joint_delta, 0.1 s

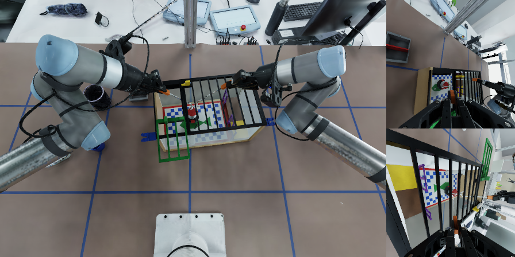R joints 51 -62 85 -22 127 264, 572 -159 228, 23 71 -67, -9 70 71, 12. L joints -45 -122 -101 -129 -119 -89, 528 88 269, 24 -57 -78, 10 -79 61, 12. Camera 186 -8 796, 35 -2 -94, -1 -100 1

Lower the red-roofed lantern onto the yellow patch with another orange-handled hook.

R500500500500500500488 L531537603193541393488
